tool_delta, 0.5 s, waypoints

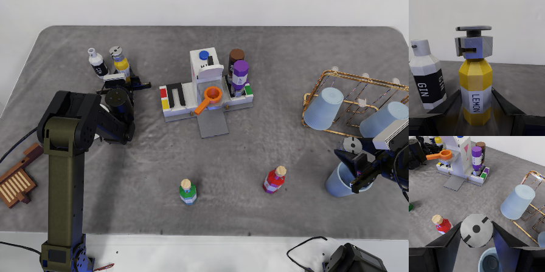R 290 503 228, -45 62 65, 82 0 57, 39. L -278 684 598, -16 2 99, 99 -1 16, 40. Camera 726, -1 89 46, 100 1 0

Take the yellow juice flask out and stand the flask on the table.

R500500500500500500461 L507499500501503500460
